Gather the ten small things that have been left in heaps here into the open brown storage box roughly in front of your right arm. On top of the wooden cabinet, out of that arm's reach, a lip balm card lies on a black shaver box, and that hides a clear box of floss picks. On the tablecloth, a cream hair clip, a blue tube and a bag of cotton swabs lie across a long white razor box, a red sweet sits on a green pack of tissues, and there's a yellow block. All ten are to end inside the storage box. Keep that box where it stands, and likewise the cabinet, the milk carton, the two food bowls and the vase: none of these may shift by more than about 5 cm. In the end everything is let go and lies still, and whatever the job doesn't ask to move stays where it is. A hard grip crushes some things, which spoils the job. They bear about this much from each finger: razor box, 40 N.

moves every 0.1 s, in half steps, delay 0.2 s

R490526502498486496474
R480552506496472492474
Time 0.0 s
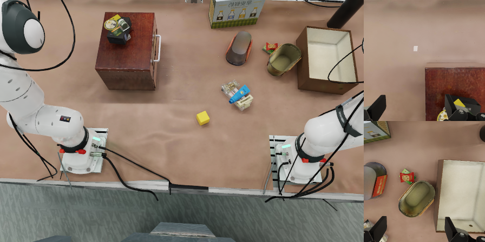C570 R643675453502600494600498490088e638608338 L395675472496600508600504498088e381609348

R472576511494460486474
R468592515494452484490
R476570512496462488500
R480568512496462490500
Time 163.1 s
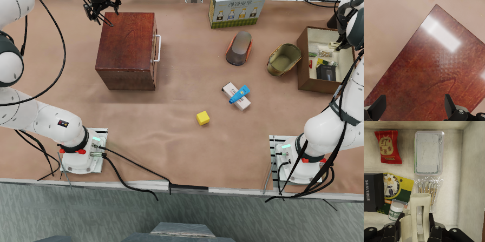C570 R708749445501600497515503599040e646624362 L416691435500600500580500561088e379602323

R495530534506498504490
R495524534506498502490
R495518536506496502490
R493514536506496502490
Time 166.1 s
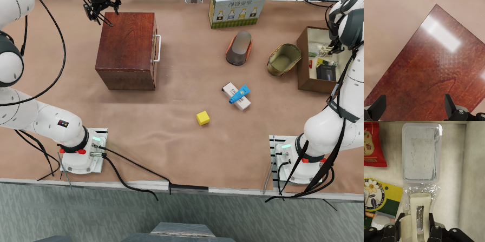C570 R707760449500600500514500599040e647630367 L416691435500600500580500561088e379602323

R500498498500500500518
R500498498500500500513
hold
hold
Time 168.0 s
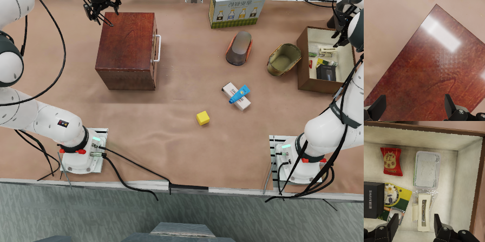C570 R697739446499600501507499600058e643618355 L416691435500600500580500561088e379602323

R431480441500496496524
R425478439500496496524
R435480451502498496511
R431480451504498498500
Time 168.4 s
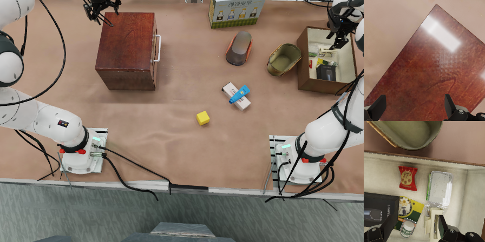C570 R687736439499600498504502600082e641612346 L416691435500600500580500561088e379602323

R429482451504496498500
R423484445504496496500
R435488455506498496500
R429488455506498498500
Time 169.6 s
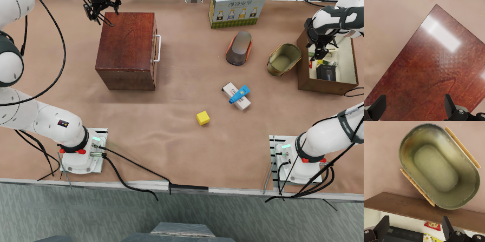C570 R655734420499600496495503600082e643603323 L416691435500600500580500561088e379602323

R427496455508496498500
R419498451508496498500
R431496461508496498500
R429498459508496498500
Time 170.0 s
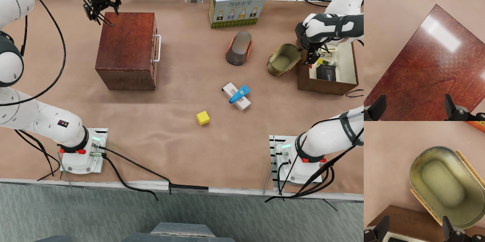C570 R645734414499600497492503600082e643602317 L416691435500600500580500561088e379602323

R429498459508496498500
R421500453508496498500
R435498461508496498500
R431500461508496498500
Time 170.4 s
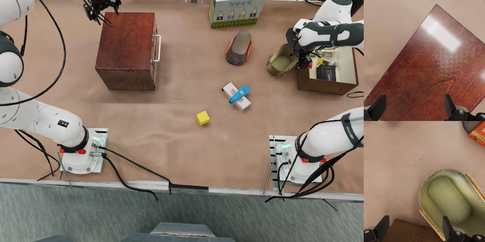C570 R634735408499600497489503599082e644602313 L416691435500600500580500561088e379602323

R429500459508496498500
R421502455508496498500
R435500463508498498500
R433500461508496500500
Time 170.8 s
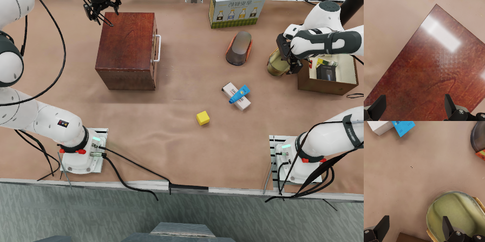C570 R623736403500600497485503599082e644601310 L416691435500600500580500561088e379602323

R431500459508496500500
R421500455508496500500
R433500461508498500500
R429500459508498502500
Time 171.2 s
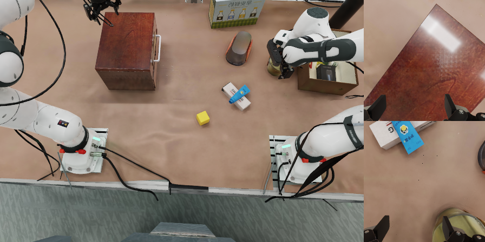C570 R613738397500600497482503598082e643601308 L416691435500600500580500561088e379602323

R427500457506498502500
R417502453506498502500
R429500461506498504500
R425502459506498504500
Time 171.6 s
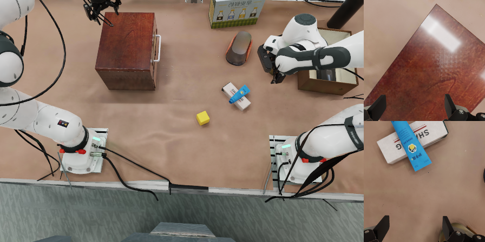C570 R603739391502600497478503598082e642601307 L416691435500600500580500561088e379602323

R425502457506498504500
R417504451506498504500
R429504459
R427506459504500504500
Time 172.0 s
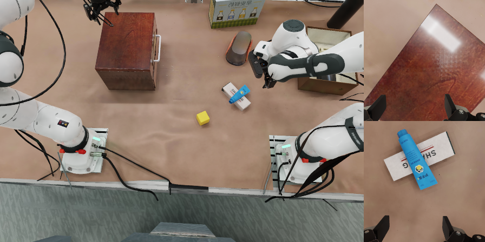C570 R592740385502600498475502597082e641601307 L416691435500600500580500561088e379602323

R425508459504500504500
R415510456504498504500
R429512463
R425516461502500502500
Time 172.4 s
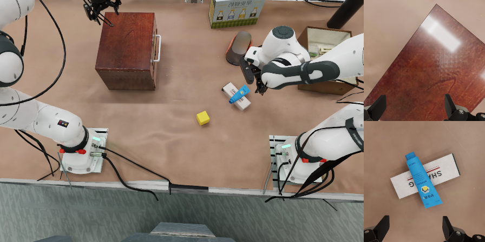C570 R582740379501600499472501596082e640601306 L416691435500600500580500561088e379602323

R421518461502500502500
R411518460502498502500
R421516469
R417516469500498502500
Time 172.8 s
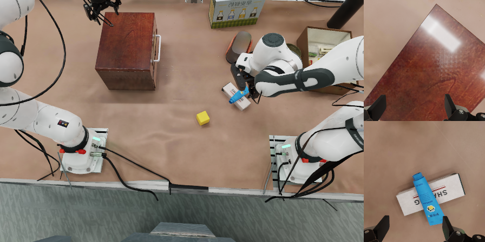C570 R573741372501600500469501595082e637601307 L416691435500600500580500561088e379602323

R413516468
R403518464500498502500
R417516469
R413518466500498502500
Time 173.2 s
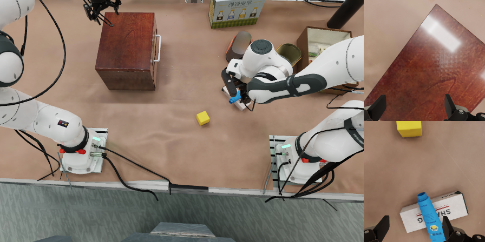C570 R561742366501600500465501594082e633601309 L416691435500600500580500561088e379602323

R411518464
R403518460500498502500
R415516466
R413518464500498502500
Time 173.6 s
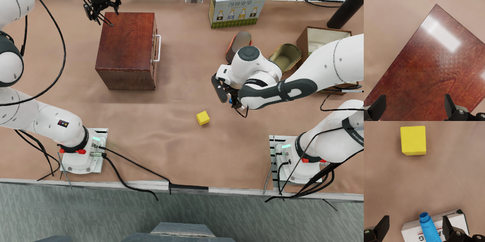C570 R552743361501600500463501593082e628602312 L416691435500600500580500561088e379602323

R411518464
R407520462502498502500
R419518467
R425520471502498502500
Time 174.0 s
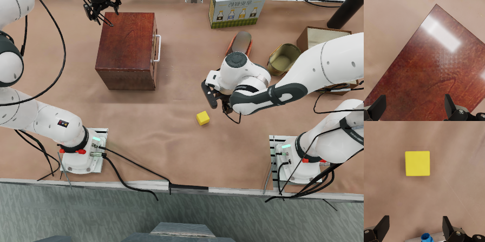C570 R541744355501600499461501592082e622603314 L416691435500600500580500561088e379602323

R436518479
R442518483504498502500
R448516487
R454514487
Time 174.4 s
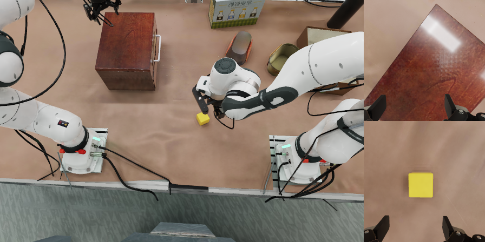C570 R533746350500600498459502591082e617605316 L416691435500600500580500561088e379602323

R458514489
R462512491
R464512491504500502500
R466510493
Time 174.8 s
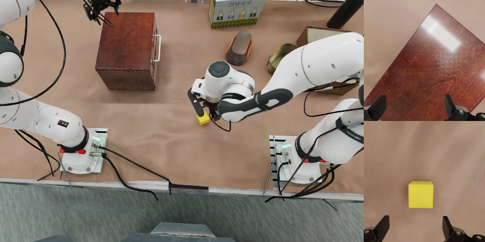C570 R529747348501600498458502591082e614606317 L416691435500600500580500561088e379602323

R466510491
R470510493
R476510496
R480508498
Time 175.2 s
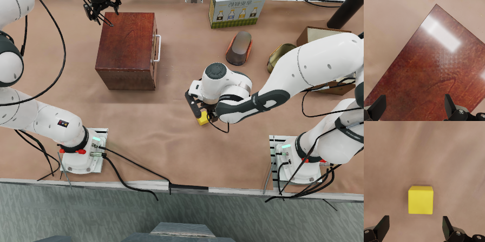C570 R527748347500600498457502590082e613606318 L416691435500600500580500561088e379602323

R482508500
R484506500
R484506500
R486506498
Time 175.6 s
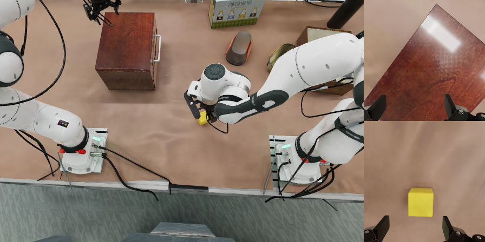C570 R526748347501600499457501590082e612607318 L416691435500600500580500561088e379602323

R490506498
R494504500
hold
hold
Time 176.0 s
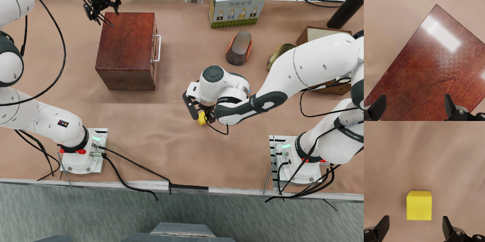C570 R524749346500600500458500591082e611607319 L416691435500600500580500561088e379602323

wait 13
R502518500
R502540502
R502558502
R502568500
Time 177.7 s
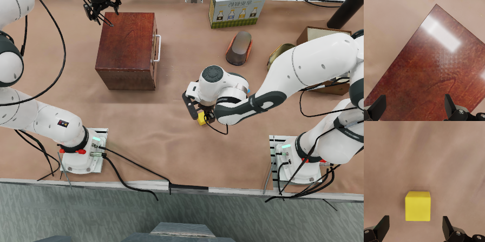C570 R524749347500600501458499591082e609608320 L416691435500600500580500561088e379602323

R502566500
R500556500
R500546502
R498536502
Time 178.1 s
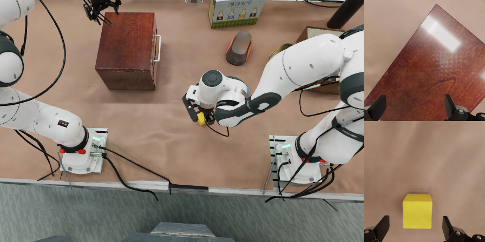C570 R524758347500600500458500591082e606610323 L416691435500600500580500561088e379602323

R498530502
R498524502
R498526502
R498528502
